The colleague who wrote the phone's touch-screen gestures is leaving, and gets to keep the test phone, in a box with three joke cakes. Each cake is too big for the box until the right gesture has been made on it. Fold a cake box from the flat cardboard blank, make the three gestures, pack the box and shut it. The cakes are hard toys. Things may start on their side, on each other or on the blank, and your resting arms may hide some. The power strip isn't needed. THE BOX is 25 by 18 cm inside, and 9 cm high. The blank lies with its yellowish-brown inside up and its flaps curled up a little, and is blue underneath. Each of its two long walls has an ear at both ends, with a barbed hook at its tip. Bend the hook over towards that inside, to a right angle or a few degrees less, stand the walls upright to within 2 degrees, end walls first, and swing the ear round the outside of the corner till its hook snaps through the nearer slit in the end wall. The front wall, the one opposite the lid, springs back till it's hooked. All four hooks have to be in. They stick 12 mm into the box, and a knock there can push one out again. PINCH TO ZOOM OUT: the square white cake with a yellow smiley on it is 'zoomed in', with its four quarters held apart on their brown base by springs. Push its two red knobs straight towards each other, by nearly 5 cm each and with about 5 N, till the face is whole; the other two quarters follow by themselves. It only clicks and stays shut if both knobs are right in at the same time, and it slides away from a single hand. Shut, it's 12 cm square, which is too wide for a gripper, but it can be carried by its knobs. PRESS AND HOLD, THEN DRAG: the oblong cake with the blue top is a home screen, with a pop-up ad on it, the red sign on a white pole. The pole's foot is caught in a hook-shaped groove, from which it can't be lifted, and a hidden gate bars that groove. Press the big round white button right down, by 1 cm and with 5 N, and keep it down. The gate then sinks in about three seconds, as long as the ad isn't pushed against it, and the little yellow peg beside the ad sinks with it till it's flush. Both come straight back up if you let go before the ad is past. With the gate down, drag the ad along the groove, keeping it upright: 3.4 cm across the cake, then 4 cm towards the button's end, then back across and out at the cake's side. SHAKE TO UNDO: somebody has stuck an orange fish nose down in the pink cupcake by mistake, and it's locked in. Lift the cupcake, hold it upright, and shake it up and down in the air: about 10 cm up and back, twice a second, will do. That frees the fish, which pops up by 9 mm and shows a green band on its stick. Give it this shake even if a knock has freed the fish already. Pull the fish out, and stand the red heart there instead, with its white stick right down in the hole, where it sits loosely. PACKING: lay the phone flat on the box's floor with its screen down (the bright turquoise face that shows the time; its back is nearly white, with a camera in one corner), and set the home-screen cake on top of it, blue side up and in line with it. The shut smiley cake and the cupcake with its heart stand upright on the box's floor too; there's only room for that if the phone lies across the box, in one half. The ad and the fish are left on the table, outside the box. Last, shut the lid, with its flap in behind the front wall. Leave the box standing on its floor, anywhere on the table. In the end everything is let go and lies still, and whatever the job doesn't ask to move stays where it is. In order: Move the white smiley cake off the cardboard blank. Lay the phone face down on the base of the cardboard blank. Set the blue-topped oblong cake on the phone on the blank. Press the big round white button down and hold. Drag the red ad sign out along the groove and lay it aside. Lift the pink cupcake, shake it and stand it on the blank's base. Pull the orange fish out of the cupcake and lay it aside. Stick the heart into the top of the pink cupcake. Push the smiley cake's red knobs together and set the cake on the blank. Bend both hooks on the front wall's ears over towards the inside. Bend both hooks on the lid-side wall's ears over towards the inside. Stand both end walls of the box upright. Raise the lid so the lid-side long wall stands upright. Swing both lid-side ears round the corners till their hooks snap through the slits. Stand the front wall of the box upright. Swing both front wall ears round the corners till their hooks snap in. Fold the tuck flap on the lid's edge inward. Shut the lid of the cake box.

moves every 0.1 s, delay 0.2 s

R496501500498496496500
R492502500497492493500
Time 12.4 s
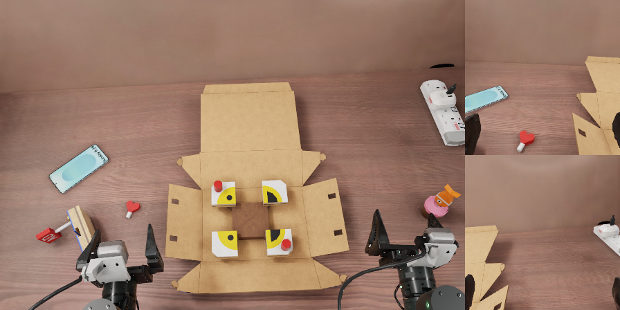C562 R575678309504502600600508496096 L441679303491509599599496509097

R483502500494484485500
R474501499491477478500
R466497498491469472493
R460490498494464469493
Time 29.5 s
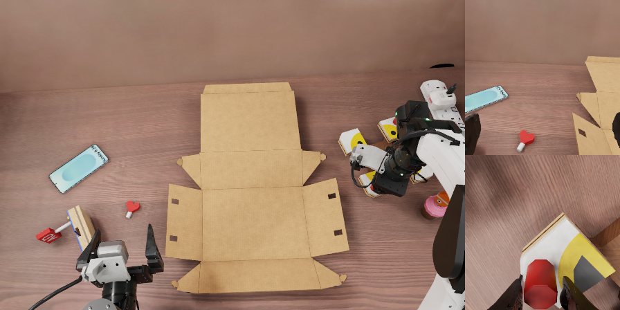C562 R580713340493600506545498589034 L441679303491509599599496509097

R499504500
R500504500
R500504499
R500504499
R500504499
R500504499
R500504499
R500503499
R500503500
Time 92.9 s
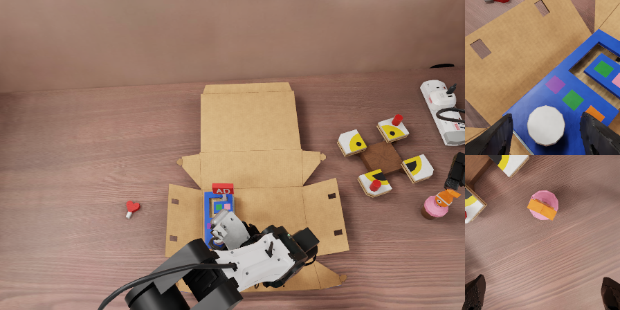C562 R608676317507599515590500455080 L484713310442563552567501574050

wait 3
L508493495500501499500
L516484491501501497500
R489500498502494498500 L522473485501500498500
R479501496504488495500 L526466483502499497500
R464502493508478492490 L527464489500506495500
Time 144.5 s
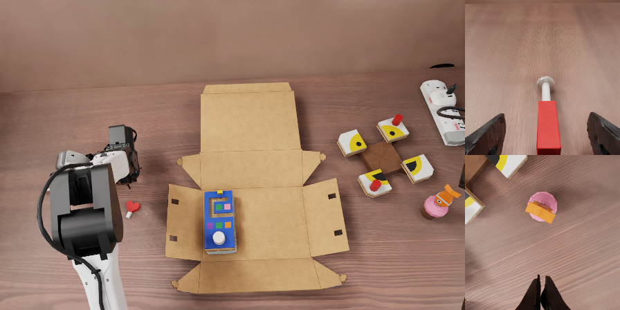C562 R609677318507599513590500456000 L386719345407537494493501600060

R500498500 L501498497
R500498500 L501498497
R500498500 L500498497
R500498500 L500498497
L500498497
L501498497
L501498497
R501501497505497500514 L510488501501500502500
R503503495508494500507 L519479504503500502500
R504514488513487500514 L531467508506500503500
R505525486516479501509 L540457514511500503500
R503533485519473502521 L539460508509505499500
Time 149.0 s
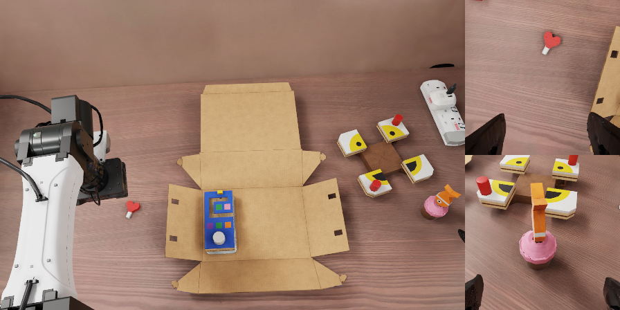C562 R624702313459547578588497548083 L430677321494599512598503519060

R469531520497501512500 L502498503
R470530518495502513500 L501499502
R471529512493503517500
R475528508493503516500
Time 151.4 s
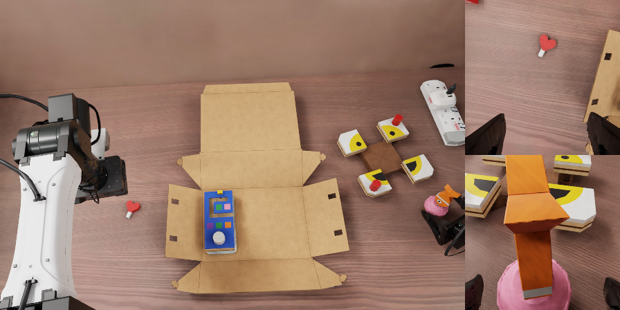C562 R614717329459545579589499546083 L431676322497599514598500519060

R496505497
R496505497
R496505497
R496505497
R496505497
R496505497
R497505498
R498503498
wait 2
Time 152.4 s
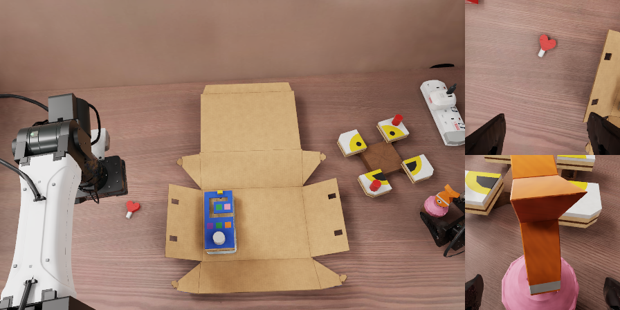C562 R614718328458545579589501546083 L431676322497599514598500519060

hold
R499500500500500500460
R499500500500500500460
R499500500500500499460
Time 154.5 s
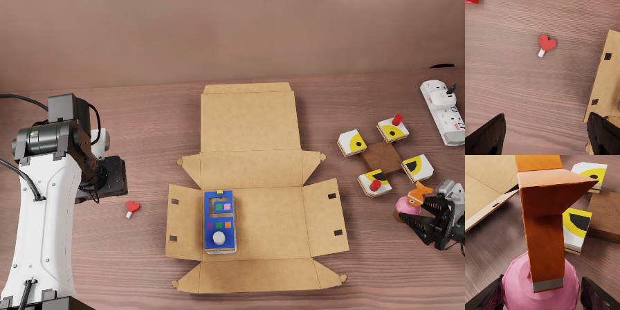C562 R588705322434548558571512570051 L431676322497599514598500519060

R422461499515466497490
R420464498514466499490
R419472497510467501490
R418479496506468503490
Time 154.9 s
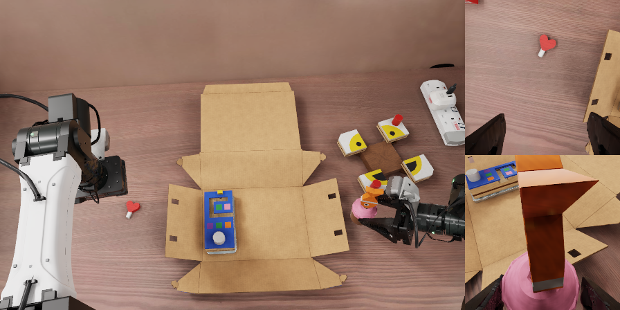C562 R559696319417548530538506592051 L431676322497599514598500519060

R419484495504469504490
R421489495501471504490
R432490497500476504490
R442488499501480504490
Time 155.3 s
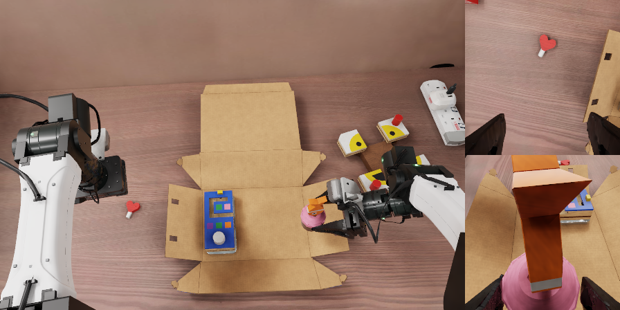C562 R531694314412548497498502600051 L431676322497599514598500519060

R460486503502487504490
R471486504501491504490
R484487506501496504490
R490488507502498504490
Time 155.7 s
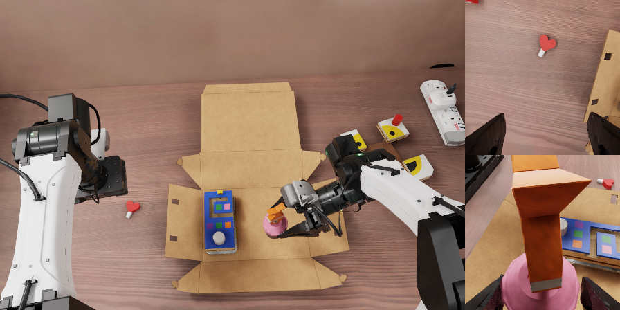C562 R513694311415548476474503597051 L431676322497599514598500519060

R494488507502500504490
R494488507502500504490
R494488507502500504490
R494488507502500504490
R494488506502500504490
R494488506501500504490
R495489505501500504490
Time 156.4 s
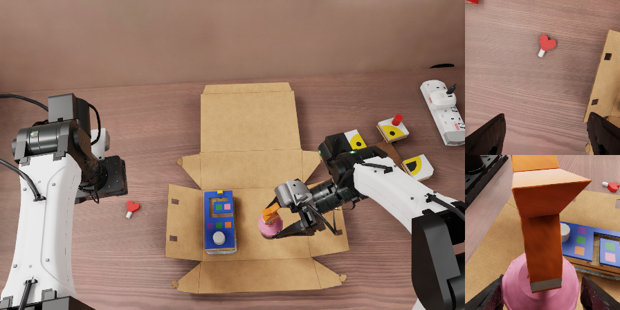C562 R511694311416547474472503596051 L431676322497599514598500519060

R495489506501500504490
R495490505501500504490
R495490505501500504490
R496491504500500504490
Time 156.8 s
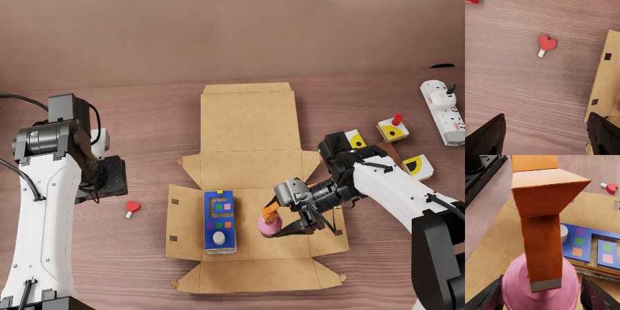C562 R511694311416547474472503596051 L431676322497599514598500519060

R496491504500500504490
R496491504501500504490
R496491504501500504490
R496491504501500504490
R496491504501500504490
R496491504501500503490
R496491504501500503490
R496492504501500503490
R497492503
R497493503
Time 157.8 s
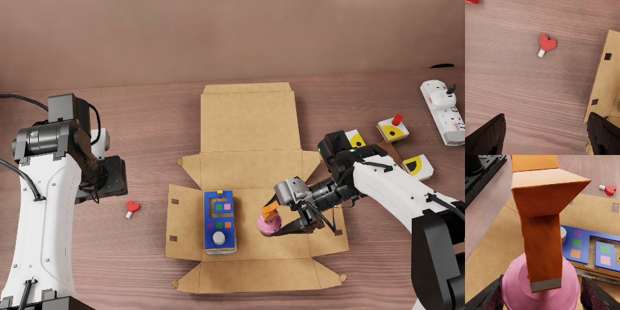C562 R511693312415547474472502596051 L431676322497599514598500519060

R497493503
R497493503
R497493503
R497493503
R497494502
R498497501
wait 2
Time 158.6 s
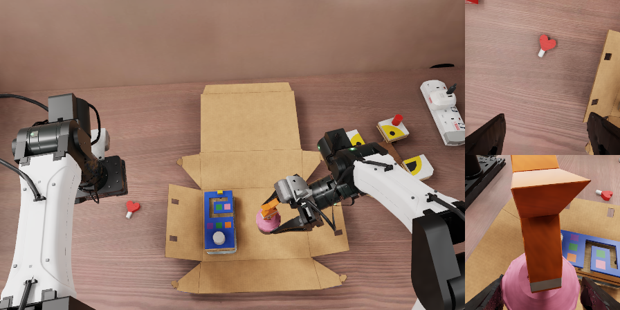C562 R510692312414545475472501596051 L431676322497599514598500519060

hold
R500449500
R500400500
R498412505506500502490
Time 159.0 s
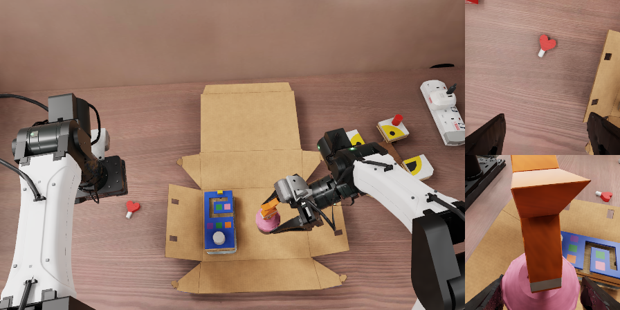C562 R510690312415545473472503596051 L431676322497599514598500519060

R499448504511500503490
R501537498504500500490
R502601497
R504541491495500497490
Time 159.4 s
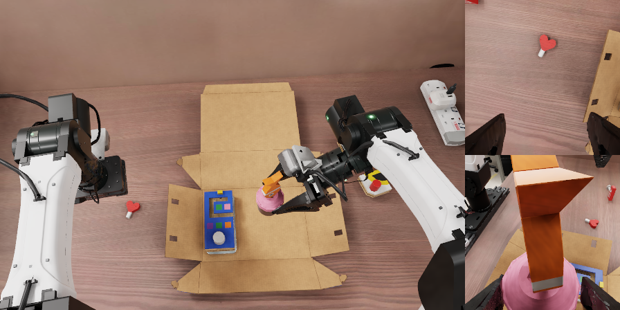C562 R509667314413543475472499596051 L431676322497599514598500519060

R505452486491500496490
R501474497
R499547506513500503490
R503573494
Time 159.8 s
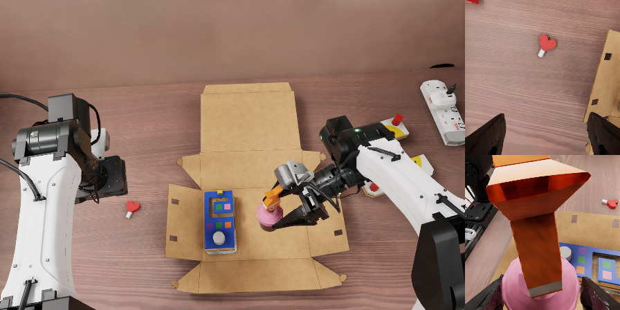C562 R510676312415544472472507596051 L431676322497599514598500519060

R506555485489500495490
R504466492496500497490
R502404497
R500463503507500500490
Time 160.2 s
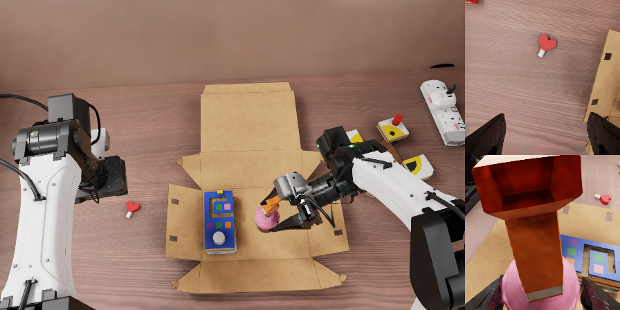C562 R510690313414544474472502596051 L431676322497599514598500519060

R500548505513500502490
R503527493
R506457486489500494490
R502428496
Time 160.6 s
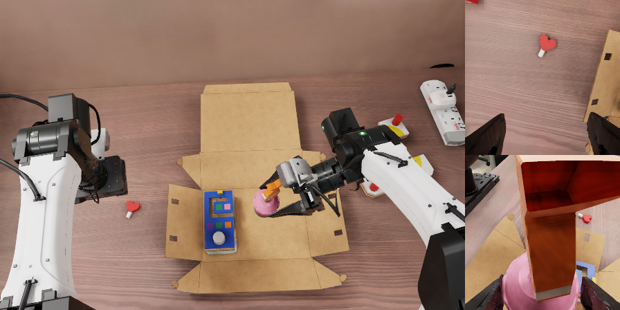C562 R509681315413543476472496596051 L431676322497599514598500519060

R499449507513500503490
R501536498505500501490
R502600497
R504589490495500497490
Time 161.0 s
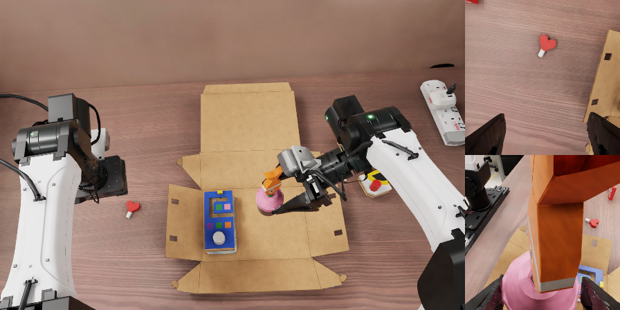C562 R509667314413544475472499596051 L431676322497599514598500519060

R505551487491500496490
R504513492497500498490
R502504496
R502504496
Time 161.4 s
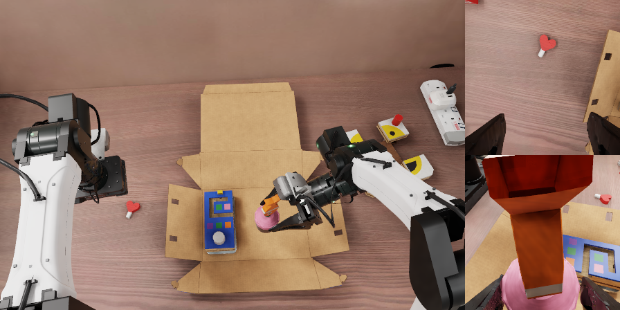C562 R509690313414544474472502596051 L431676322497599514598500519060

R502504496
R502504496
R502504496
R502503496
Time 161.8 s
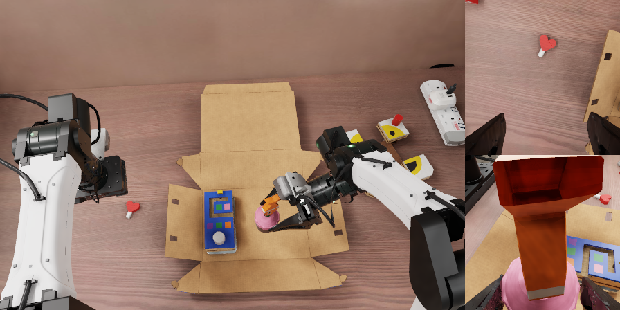C562 R509690313414544474472502596051 L431676322497599514598500519060

R502502497
R502500499
R502500499
hold
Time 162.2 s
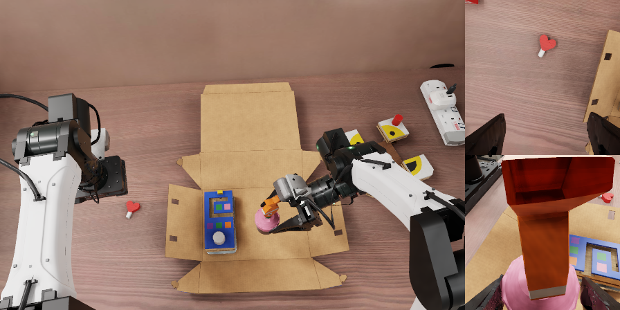C562 R510691312414544474472503596051 L431676322497599514598500519060

hold
hold
hold
hold
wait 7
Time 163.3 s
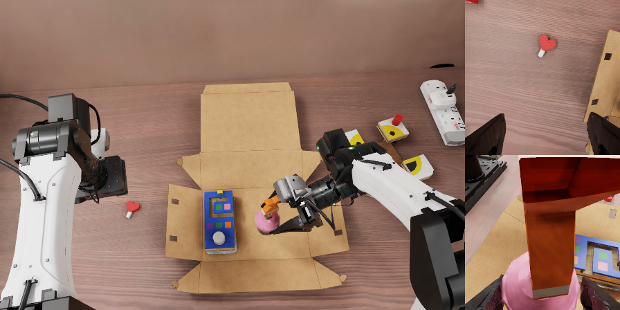C562 R510691312414544474472502596051 L431676322497599514598500519060

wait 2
R498511497498500499490
R496522494497500499490
R493533492495500499490
R490540490493500498490
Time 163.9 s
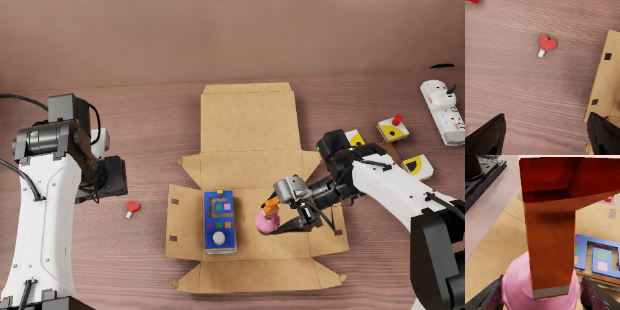C562 R510693312414544474472500596051 L431676322497599514598500519060

R489544491492500498490
R490547490490501497490
R491540491490501497490
R492534491490501497490
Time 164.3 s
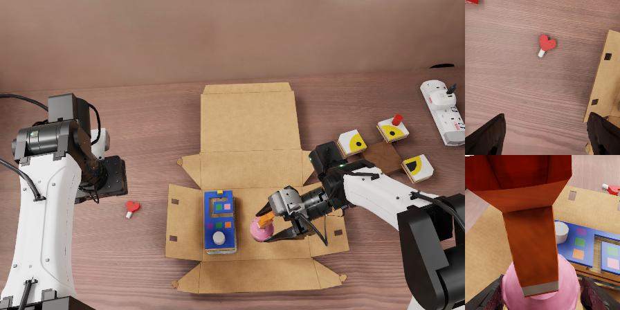C562 R507703311414545475470496595051 L431676322497599514598500519060

R492527492491501497490
R492525492491501497490
R492524492492501497490
R492524492492502497490
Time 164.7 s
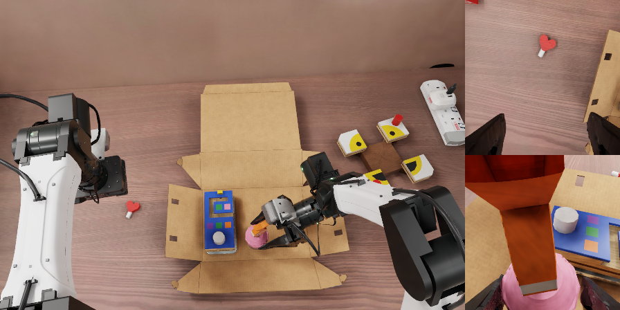C562 R505711309414545474470498595051 L431676322497599514598500519060

R493523492492502497490
R493521491491501497490
R496513497493501498490
R498504503496502499490
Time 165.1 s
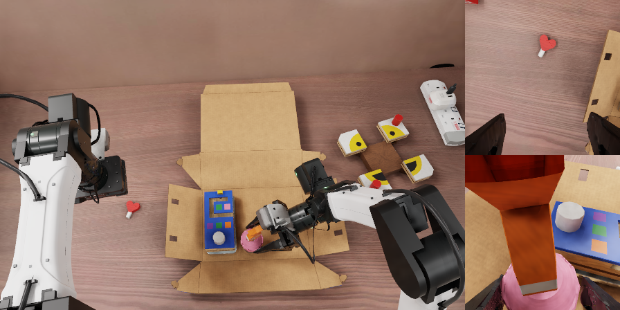C562 R502715308414545475471498596051 L431676322497599514598500519060

R499503504497502499490
R499503503497501499490
R499503503
R499503503
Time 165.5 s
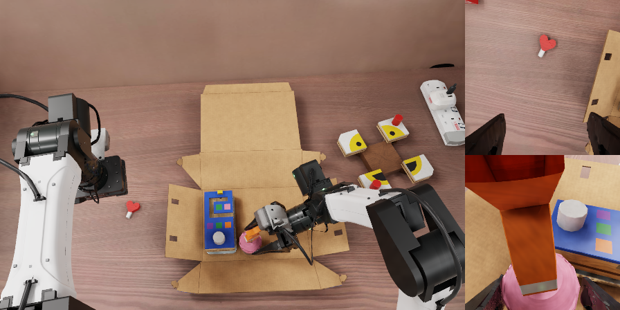C562 R501716308414545474471499596051 L431676322497599514598500519060

R498503504
R498503504
R499503504
R499503504
R499503504
R498503504
R498503504
R498503504
R499503504
R498504506497502500490
R498505506496502500490
R498505504496502499490
R498504503
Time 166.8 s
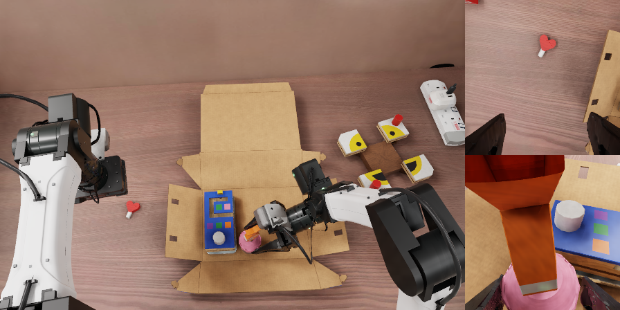C562 R501716309414545474471500596051 L431676322497599514598500519060

R499501501499500500490
R500500500
hold
hold
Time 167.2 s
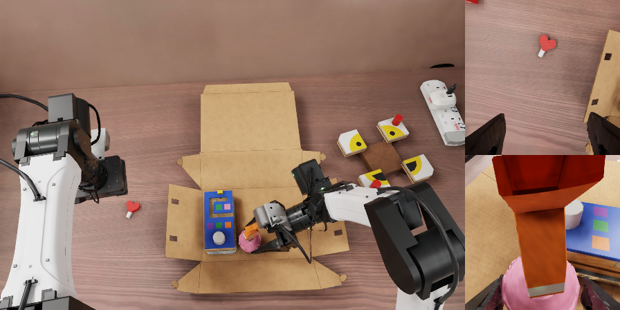C562 R501716309414545474472502596051 L431676322497599514598500519060

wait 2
R499503500
R499505501
R500505500500500500522
R500505500500500500522
R500505500500500500518
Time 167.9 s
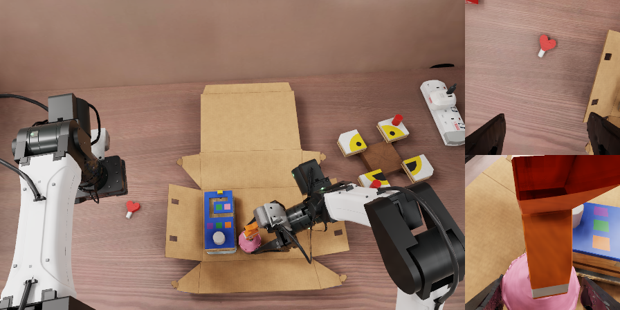C562 R501716309414545474472502596052 L431676322497599514598500519060

R500505499
R500505499
R500505499
R500505499
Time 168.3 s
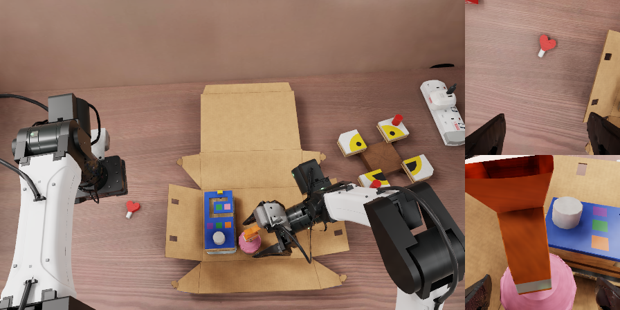C562 R501716309414545475472501596071 L431676322497599514598500519060

R501505499
R501505498
R501505498
R500505498
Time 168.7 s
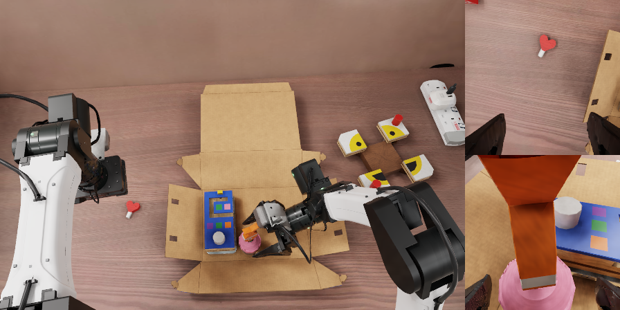C562 R501717309414545475472501596071 L431676322497599514598500519060

R501505498
R501505498
R501505498
R501505498
R501505498
R501505498
R501504498
R501504498
R500504498
R500504498
R499492499500500500500
R498481500
R496469501502500501500
R493457505505500502500
R493459505505500502500
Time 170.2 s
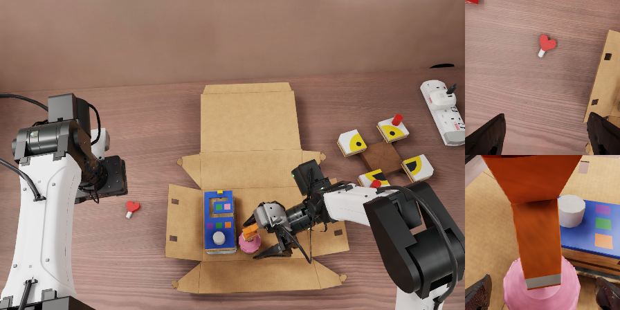C562 R501716308415545474472503596071 L431676322497599514598500519060

R494467502
R498485498500500500500
R500496496498500499500
R500498497
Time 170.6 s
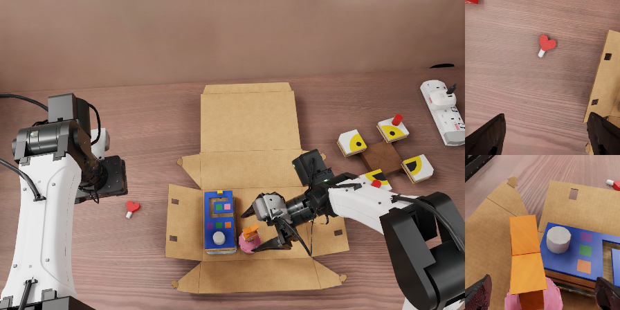C562 R500706310414545475472500596071 L431676322497599514598500519060

R499497498
R499497498
R499498498
R499497498
R499498498
R499497498
R499498498
R499498498
R499497498
R500498497
R499498498
R499498498
R499496497
R499495495
R499495496
R499495496
R499496497
R499498498
R499498498
R499498498
R500497498
R500498497
R499497498
R499497499
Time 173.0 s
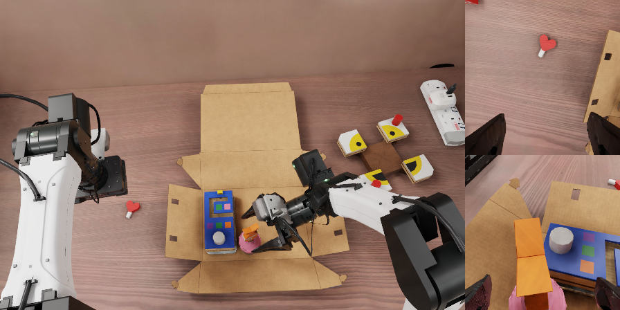C562 R500706309414545475472501596071 L431676322497599514598500519060

R499498498
R499497499
R499498498
R499497498
R499497498
R500498498
R499497498
R499497498500500500460
R499497498500500500460
R499498498500500500460
R499498498500500500468
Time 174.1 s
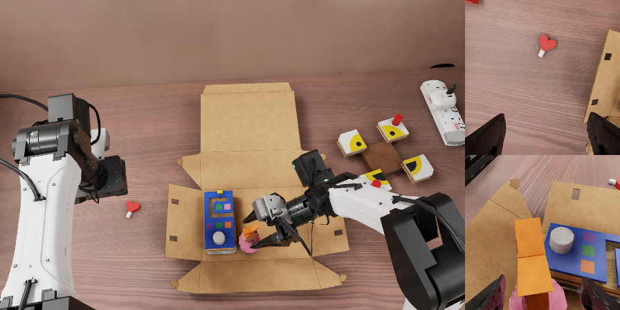C562 R500706309414545475472502596041 L431676322497599514598500519060

R500498498500500500479
R500498498500500500489
R500498498500500500489
R500498498500500500489
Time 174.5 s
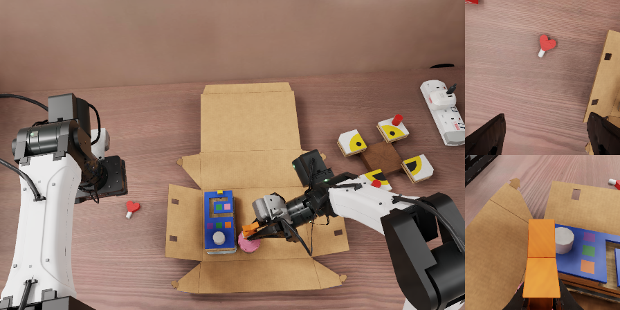C562 R500706309414545475472502596011 L431676322497599514598500519060

R500498498
R500498498
R500498498
R500498498
R500498498
R500499498
R500500498
hold
